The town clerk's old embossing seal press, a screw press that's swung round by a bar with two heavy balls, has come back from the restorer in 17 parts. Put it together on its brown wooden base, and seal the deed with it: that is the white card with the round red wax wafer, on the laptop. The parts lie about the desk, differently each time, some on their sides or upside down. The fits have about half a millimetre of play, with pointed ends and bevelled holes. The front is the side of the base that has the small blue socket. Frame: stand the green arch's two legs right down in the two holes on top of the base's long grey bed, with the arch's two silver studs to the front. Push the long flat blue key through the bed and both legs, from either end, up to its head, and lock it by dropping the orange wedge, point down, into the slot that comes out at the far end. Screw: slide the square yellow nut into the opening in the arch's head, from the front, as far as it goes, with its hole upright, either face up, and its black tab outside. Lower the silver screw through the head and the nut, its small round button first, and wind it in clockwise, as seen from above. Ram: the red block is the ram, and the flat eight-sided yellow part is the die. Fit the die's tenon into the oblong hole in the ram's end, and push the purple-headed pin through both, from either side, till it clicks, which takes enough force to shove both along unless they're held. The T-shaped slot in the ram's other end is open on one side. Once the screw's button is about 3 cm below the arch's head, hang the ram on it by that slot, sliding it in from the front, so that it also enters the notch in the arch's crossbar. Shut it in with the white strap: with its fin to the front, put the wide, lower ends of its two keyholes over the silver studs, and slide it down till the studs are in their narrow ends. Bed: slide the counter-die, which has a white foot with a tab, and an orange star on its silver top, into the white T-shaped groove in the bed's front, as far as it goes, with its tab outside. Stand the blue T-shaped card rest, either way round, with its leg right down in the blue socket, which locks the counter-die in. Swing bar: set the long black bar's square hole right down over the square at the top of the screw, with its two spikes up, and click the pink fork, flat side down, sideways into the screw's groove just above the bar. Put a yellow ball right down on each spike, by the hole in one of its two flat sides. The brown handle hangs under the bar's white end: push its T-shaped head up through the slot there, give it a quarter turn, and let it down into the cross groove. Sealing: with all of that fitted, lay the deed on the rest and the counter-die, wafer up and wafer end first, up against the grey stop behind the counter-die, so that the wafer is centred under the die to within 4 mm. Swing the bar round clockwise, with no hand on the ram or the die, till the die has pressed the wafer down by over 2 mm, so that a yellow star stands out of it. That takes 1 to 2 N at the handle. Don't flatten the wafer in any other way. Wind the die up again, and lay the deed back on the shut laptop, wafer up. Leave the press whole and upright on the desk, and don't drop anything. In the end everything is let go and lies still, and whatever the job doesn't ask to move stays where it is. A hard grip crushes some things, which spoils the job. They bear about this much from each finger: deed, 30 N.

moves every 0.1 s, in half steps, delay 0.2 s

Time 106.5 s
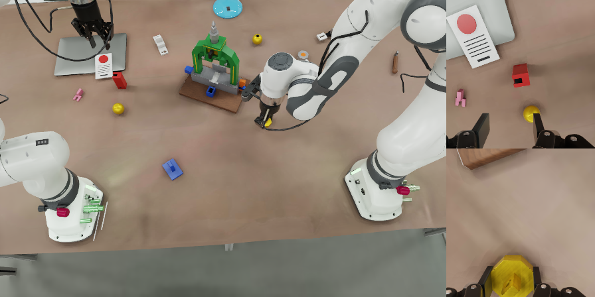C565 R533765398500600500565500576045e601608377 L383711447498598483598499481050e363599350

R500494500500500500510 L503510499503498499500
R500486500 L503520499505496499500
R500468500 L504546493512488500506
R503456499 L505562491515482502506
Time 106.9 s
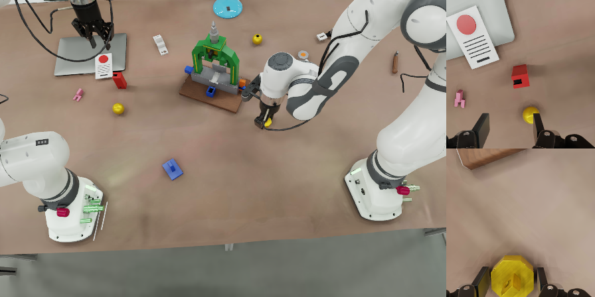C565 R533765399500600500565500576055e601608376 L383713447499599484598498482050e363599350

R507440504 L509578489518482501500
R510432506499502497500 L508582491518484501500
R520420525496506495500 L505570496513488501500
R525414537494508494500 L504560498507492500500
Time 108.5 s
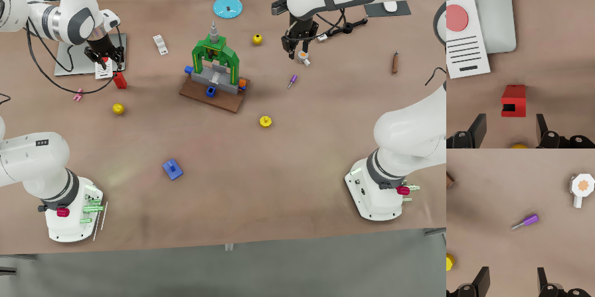C565 R561719444513598484586497551055e614601366 L385737445500600500600500499056e362600353

R499498497
R500498496
R500498496
hold
hold
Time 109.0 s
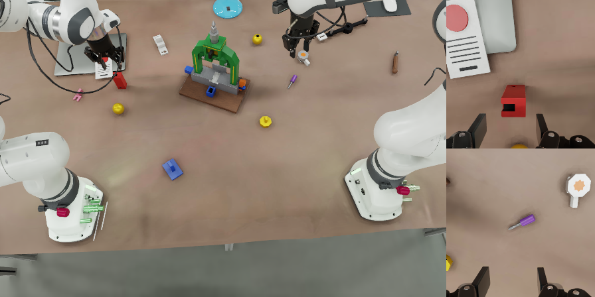C565 R562719445514598483586497551055e614601367 L385737445500600499600500499056e362600353

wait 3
L500508500
L500516500
L500532500
L499544502
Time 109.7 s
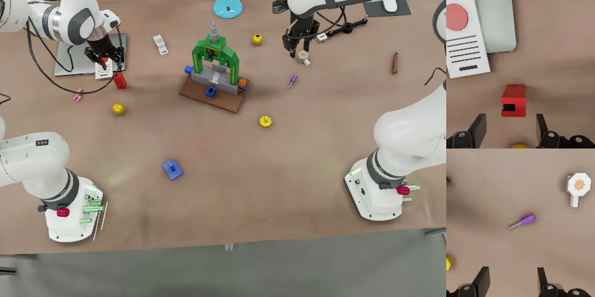C565 R562719445514598483586497551055e614601367 L385738445500600499600500499056e362600354

L497548501
L499546502
L499536502
L499534502
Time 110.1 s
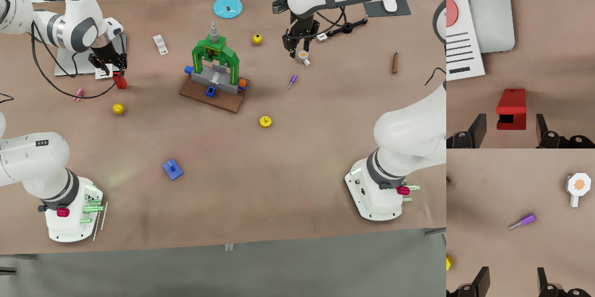C565 R561719445514598483586497551055e614601367 L385747444500600499600500499056e360603360

L499524502
L499516502
L501504503503500499460
L499500502502500501460
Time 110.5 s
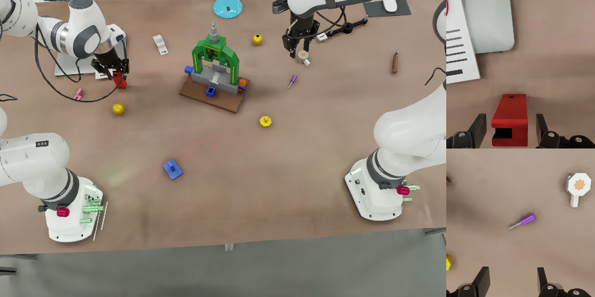C565 R562719445514598483586497551055e614601367 L385753444500600499600500499056e359606365

L498500499502498501460
L498500499500500500460
L500500500500500500465
L498500499500500500465
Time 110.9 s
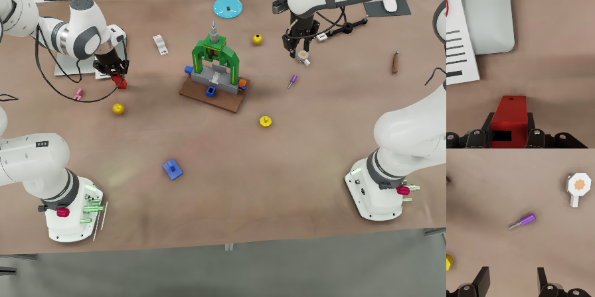C565 R562719445514598483586497551055e614601367 L385753445500600500600500499035e359606365

L500494500500500500465
L500488500
L501470498
L505458496
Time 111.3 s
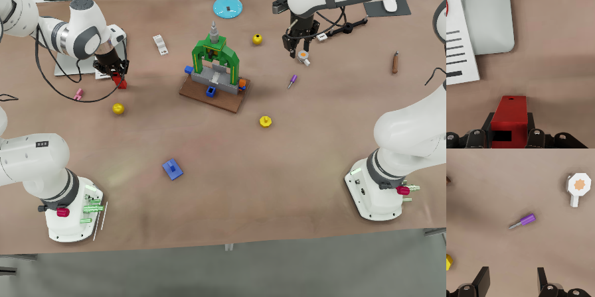C565 R562719445514598483586497551055e614601367 L385753445500600500600500499035e359605365

L518444489500496500490
L531438486
L559436474500492500490
L578438464500486500490
